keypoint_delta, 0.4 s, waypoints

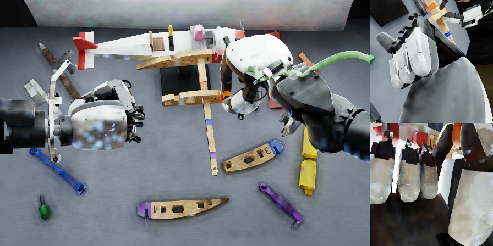R 75 638 363, -71 70 -6, 11 3 -99, 10, tips 39 89 67, 40 55 72, 25 72 4, 40 72 -9, 54 69 -26. L -128 659 372, 9 86 51, 97 3 -22, 30, tips 30 -96 69, 31 -43 70, 17 -69 6, 31 -69 -8, 46 -70 -20. Camera 745, 0 90 44, 100 0 0

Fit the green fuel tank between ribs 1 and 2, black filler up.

R500500500502501490499500510t500500500i500500500 L499504500500501498509504494t500500500i500500500
